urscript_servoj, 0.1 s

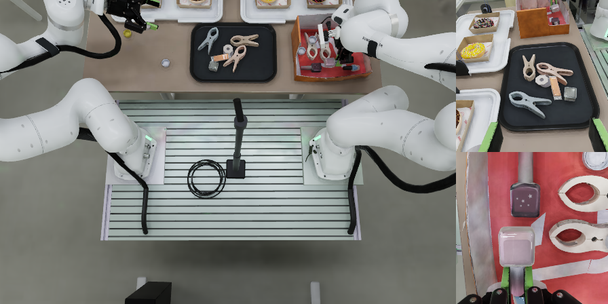R joints 28 -44 -30 -167 -21 118 -73, 269 -399 68, -15 0 -99, 99 3 -15, 15. L joints -54 -58 59 -157 -21 127 96, 352 251 216, -2 -90 -44, -100 2 0, 88. Camera -315 8 1108, 22 1 -98, 1 -100 -1
servoj([0.4930, -0.7643, -0.5205, -2.9074, -0.3611, 2.0575, -1.2749]) # right
rq_move(210) # right
servoj([-0.9497, -1.0138, 1.0293, -2.7468, -0.3607, 2.2235, 1.6800]) # left
rq_move(0) # left

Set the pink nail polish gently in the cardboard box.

servoj([0.4917, -0.7283, -0.5402, -2.9266, -0.3743, 2.1141, -1.2782]) # right
rq_move(255) # right
